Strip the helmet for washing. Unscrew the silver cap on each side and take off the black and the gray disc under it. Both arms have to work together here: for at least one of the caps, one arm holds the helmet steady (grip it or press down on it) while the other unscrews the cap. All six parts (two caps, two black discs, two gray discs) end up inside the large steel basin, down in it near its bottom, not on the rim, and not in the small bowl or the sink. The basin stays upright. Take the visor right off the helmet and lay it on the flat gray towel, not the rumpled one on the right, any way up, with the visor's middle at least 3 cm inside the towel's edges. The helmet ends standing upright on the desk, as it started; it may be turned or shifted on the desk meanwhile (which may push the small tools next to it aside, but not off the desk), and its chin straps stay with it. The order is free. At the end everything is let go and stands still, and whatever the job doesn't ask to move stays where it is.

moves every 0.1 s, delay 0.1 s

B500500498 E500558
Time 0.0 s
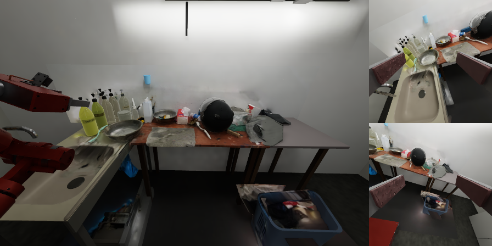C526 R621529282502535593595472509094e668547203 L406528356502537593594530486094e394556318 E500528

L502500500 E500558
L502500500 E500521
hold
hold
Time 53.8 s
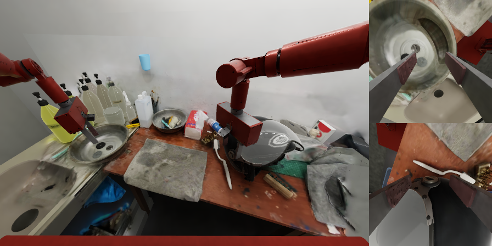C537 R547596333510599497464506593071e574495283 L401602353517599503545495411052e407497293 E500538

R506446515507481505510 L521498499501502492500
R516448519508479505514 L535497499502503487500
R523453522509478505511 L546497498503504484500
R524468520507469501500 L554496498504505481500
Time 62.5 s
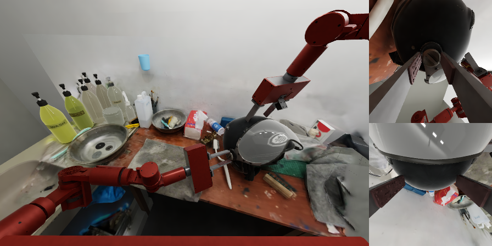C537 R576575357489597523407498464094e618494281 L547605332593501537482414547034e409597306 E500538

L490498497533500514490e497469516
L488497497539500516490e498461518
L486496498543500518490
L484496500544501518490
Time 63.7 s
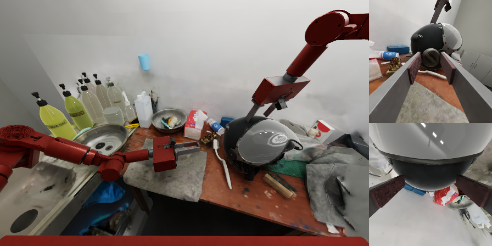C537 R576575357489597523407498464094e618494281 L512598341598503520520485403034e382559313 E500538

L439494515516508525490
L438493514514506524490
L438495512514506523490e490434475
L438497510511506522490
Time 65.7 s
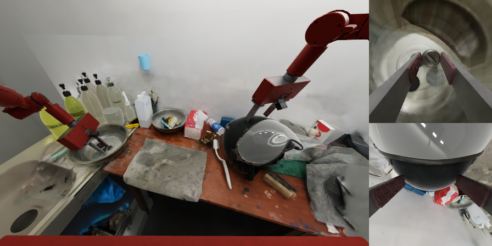C537 R576575357489597523407498464094e618494281 L399626358535593506502505400034e383512301 E500538

R501500500 L495510500
L498505500
R501502499
R501502499
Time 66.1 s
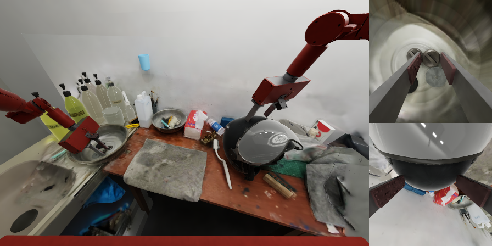C537 R576575357489597523407498464094e618494281 L397630358535593506502505400034e382515303 E500538

hold
hold
L500499500500500500514
L500499500500500500513
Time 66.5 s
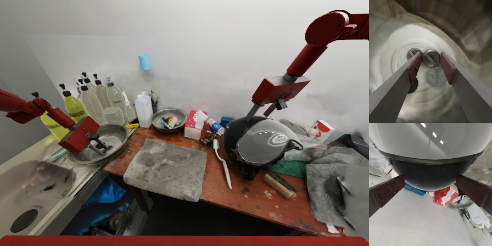C537 R576575357489597523407498464094e618494281 L397630358535593506502505400038e382515303 E500538

L504490499500500500479
L509481498500500500473
L515467497500500500489
L519457495
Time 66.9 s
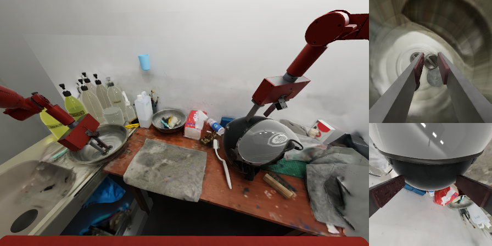C537 R576575357489597523407498464094e618494281 L400624358535593506503506400023e384511301 E500538

L529453495
L536452494
L548463493499500489508
R501501500 L557473494498499479508
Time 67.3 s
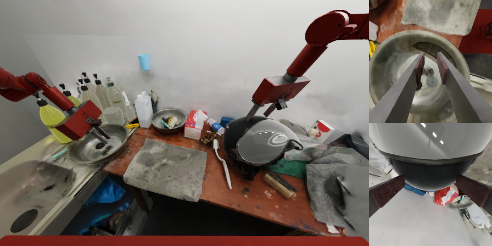C537 R576575357489597523407498464094e618494281 L414605355538592506503505400024e392500294 E500538

L559485493497498477511e488507503
L561492494497498477508e491511508
L563494494496498477511
L563494493496498476509
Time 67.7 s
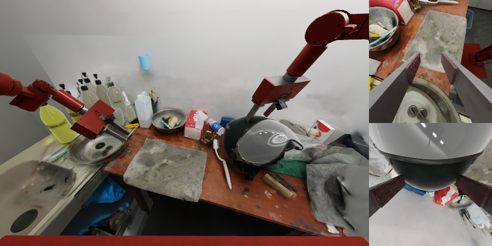C537 R576575357489597523407498464094e618494281 L440598352567574503506499400041e387503295 E500538

L562496492497498475512
L562496493497498475509
R500502499 L562498493497497479505
L561499492497495483500
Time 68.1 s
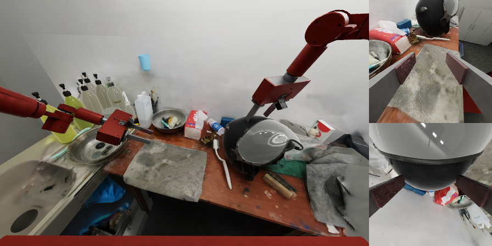C537 R576575357489597523407498464094e618494281 L468596349589545503507492401056e381515302 E500538

R501501499 L561500491498495485500
L561503490498495486500
L561505488497494485500
L560506486497494484500
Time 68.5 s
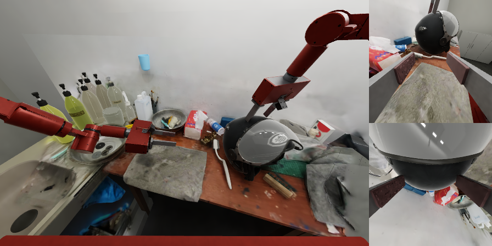C537 R576575357489597523407498464094e618494281 L494596345597523510513488401057e384529309 E500538

L559508483497492487500
L558509480496490490500
L556511475494488492500
L554513472493487494500
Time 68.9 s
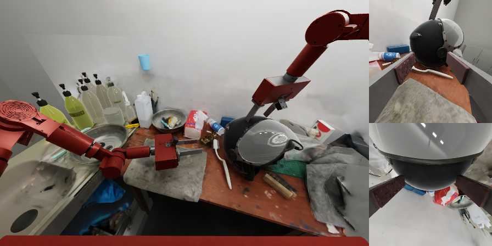C537 R576575357489597523407498464094e618494281 L519599338597506523524482405057e398546316 E500538

L548512477494489495500
R501501500 L543511482496491496500e548528495
L533508493498495498500e528524496
L526506501
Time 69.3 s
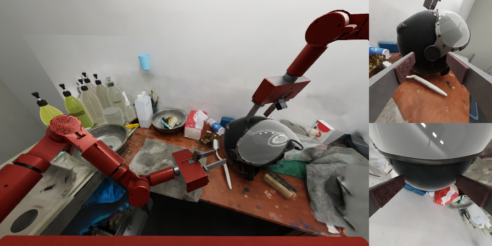C537 R576575357489597523407498464094e618494281 L539604330593502537536474410057e421556315 E500538

L517502504
L511501503
L505501502e497508500
R501502499 Le494507501
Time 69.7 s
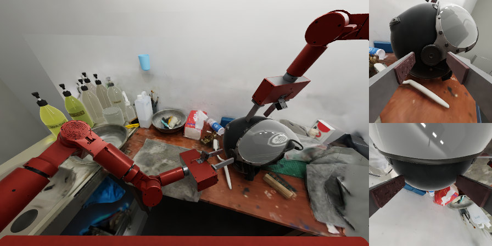C537 R576575357489597523407498464094e618494281 L546604332593501538537474411057e426559314 E500538

R501502499
hold
hold
R500501499 L504501502
R500500499 L507502504
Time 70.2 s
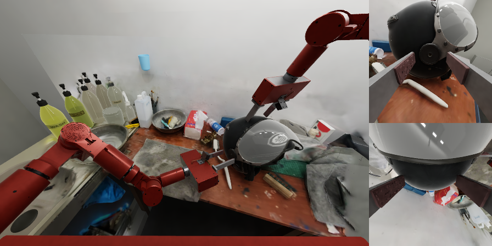C537 R576575357489597523407498464094e618494281 L546604332592501538537473411057e425561314 E500538

R501501500 L508501504
L508500503e499511499
L506500502e496513500
L505501501
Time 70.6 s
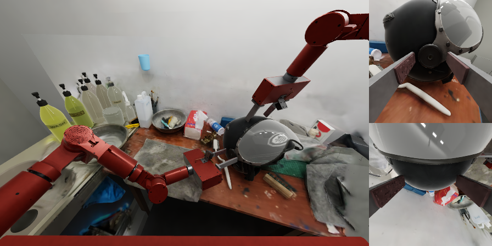C537 R576575357489597523407498464094e618494281 L550605333593501538537474411057e426563314 E500538

L503500501
hold
L500500501500499500481e494510500
R501502499 L500500501500499500481e493512500
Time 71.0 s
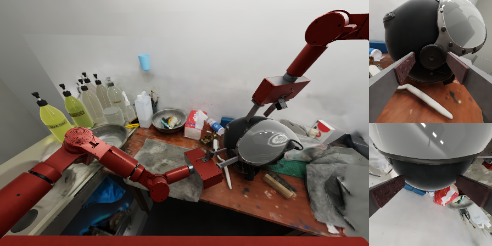C537 R576575357489597523407498464094e618494281 L550605334592501538537474411052e426565314 E500538

L500501501499500500492
L500500500500500500492
R501501499 L500500500500500500492
hold
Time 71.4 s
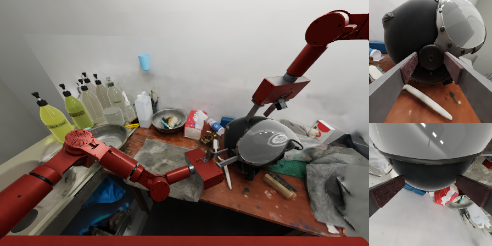C537 R576575357489597523407498464094e618494281 L551605334592501538537474411047e425567314 E500538

R501501500
hold
hold
hold
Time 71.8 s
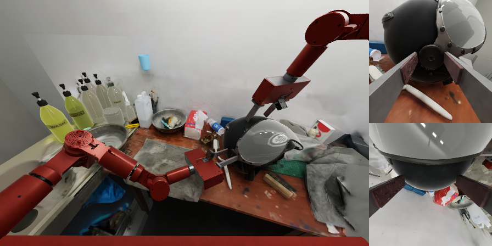C537 R576575357489597523407498464094e618494281 L551605334592501538537474411047e423567314 E500538

hold
R501501499 L490499495
R500502499 L480499491
L466496494502501500490
L456494498504502501490
R501501499 L449491512512507503490
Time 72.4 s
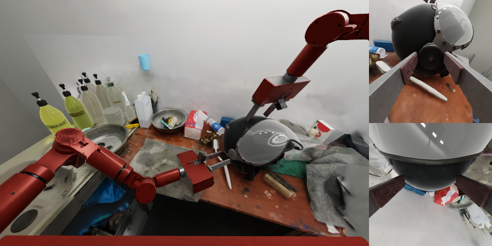C537 R576575357489597523407498464094e618494281 L540604330593501536535475410047e413566315 E500538

L446488522519512505490e428492498
L443489527521512506490
L443490527520511506490
L442492524511509511490
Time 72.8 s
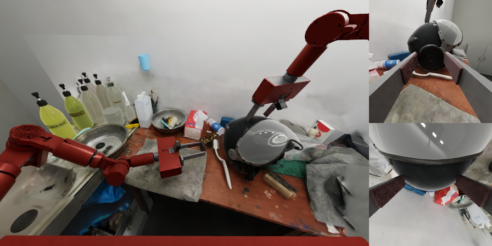C537 R576575357489597523407498464094e618494281 L517600339598500521521501402047e387561314 E500538

L442494520503506516490
L441494519500504517490
L440494518498504518490
L440495516499504518490
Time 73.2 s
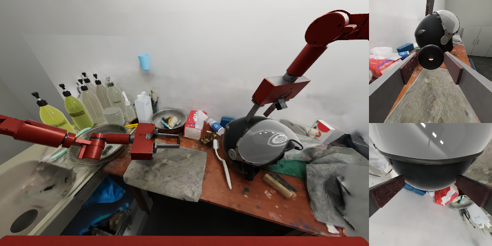C537 R576575357489597523407498464094e618494281 L492599347597522511510506401047e373541308 E500538

L440497516499504517490
L440498516497501518490
L440500516496498520490
L440501516495494522490
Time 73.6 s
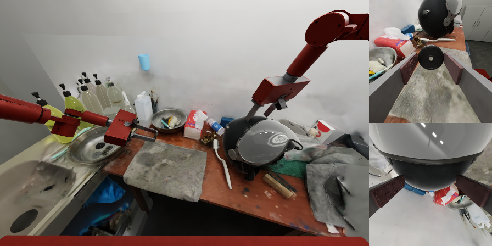C537 R576575357489597523407498464094e618494281 L465598355587548507507503400047e375520302 E500538

L440502516494491524490
L439501517494491524490
L440503516495492524490
L439504516494491524490
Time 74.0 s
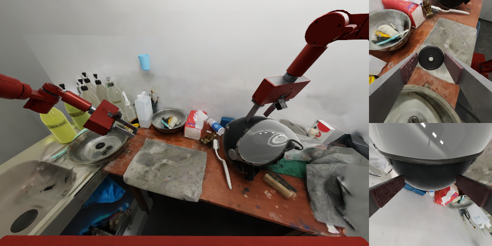C537 R576575357489597523407498464094e618494281 L439600362564576511520497402047e386506297 E500538

L439503516494491523490
L441511514494491524490
L443518514494490525490
L452532512496495514490
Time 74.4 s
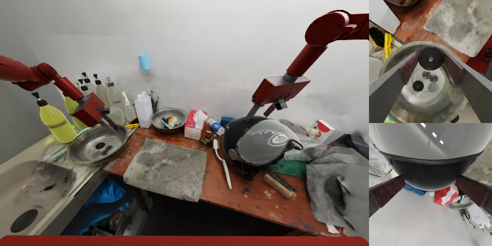C537 R576575357489597523407498464094e618494281 L412603369531595511536499407047e398506300 E500538

L460544509
L469545506
R501502500 L479541504
R501502500 L486533502
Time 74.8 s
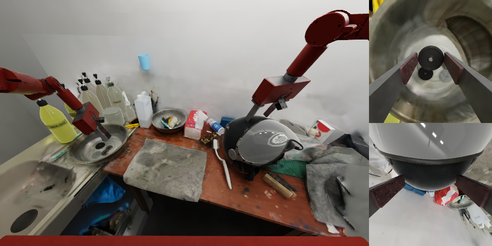C537 R576575357489597523407498464094e618494281 L397620373523597508538499407047e396517307 E500538

L489526501
L493517501
R501501499 L496510501
L498505500
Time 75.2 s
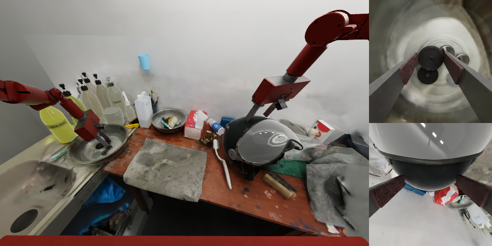C537 R576575357489597523407498464094e618494281 L393630374523597508538499407047e393524310 E500538

hold
hold
hold
R501501499 L500500500500500500514
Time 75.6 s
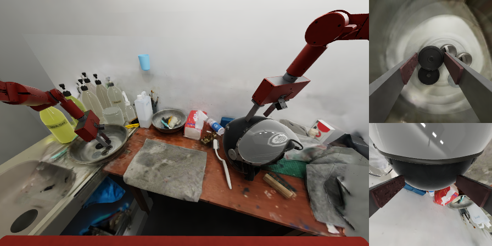C537 R576575357489597523407498464094e618494281 L392630374523597508538499407047e393524311 E500538

R501500499 L500500500500500500513
R501501500 L505490499500500500484
L509481498500500500479
L514468497500500500492
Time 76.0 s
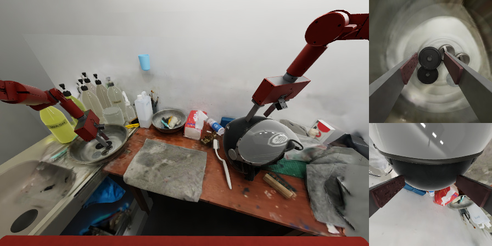C537 R576575357489597523407498464094e618494281 L393628374523597508538499408044e394522310 E500538

L518459496
R500502499 L527454494
R501502499 L535453492
L544463489501503490500
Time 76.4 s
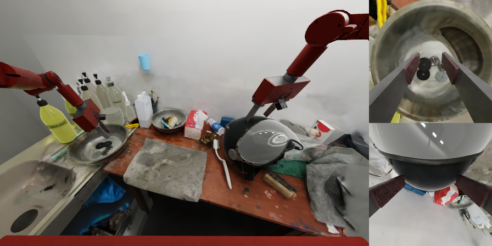C537 R576575357489597523407498464094e618494281 L403611371523597508538499408040e399512305 E500538

R500501500 L552473487502505480500
L556484485502504477506
L558491484502504477506
L559494484501504477506
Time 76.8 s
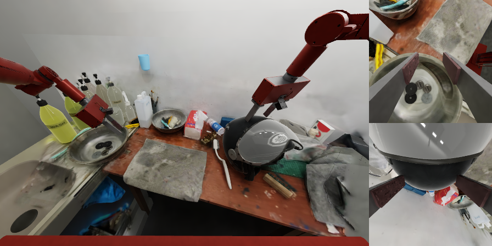C537 R576575357489597523407498464094e618494281 L427600365550586507530491405044e397505299 E500538

R501501499 L559495484501504478500
L559495484501504477505
R501502499 L559496484501504476500
R501502499 L559497484502504476500
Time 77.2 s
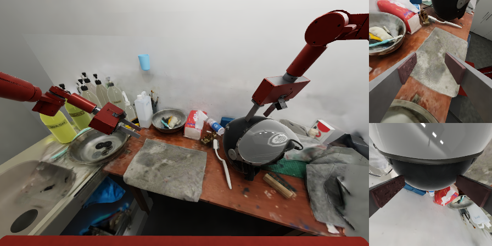C537 R576575357489597523407498464094e618494281 L453598358577564505519484403052e390509300 E500538

L558498485502503478500
L557500485502500482500
R501501500 L557501484502497485500
L558502484502496485500
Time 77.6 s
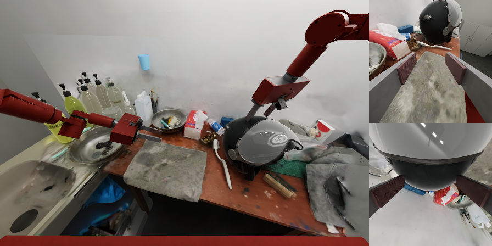C537 R576575357489597523407498464094e618494281 L478596351593537505512485402052e385521306 E500538

L557504485502497484500
L556505484503497483500
L557506481503496483500
L556509480498492488500
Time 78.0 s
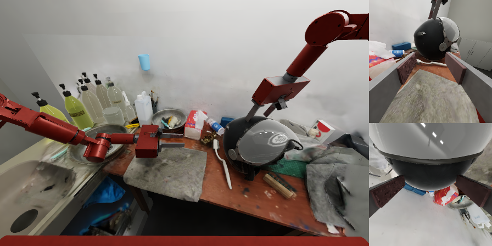C537 R576575357489597523407498464094e618494281 L500597345598515511513488402052e387535312 E500538

L555511477494489493500
L553511474493488495500
L552512472492487496500
L547511478493489496500
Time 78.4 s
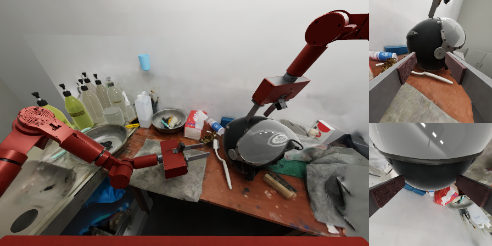C537 R576575357489597523407498464094e618494281 L526601335596503528528480406052e406551316 E500538

L541510484495491497500
L533507494498495499500
L526505501e513517497
R501502499 L516503504e501517499
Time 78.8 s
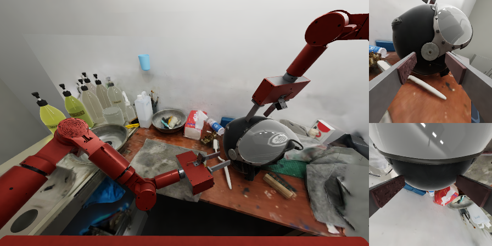C537 R576575357489597523407498464094e618494281 L543605330592501538537474411052e425558314 E500538

R501502499 L509502503
L504501501
R501501499
R501500499
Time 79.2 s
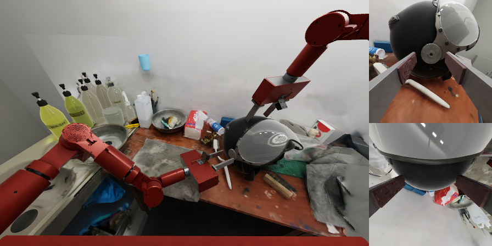C537 R576575357489597523407498464094e618494281 L546605332592501539538474411052e425561314 E500538

hold
R501501499 L505500502
R500502500 L509500503499501499500
R500502500 L509500503
L509500503e499510499
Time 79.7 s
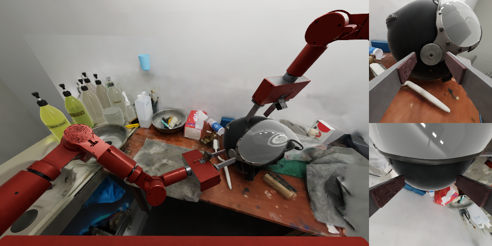C537 R576575357489597523407498464094e618494281 L548605333592501538537473411052e426562314 E500538

L507499502e497512500
L504500502
L503500501
hold
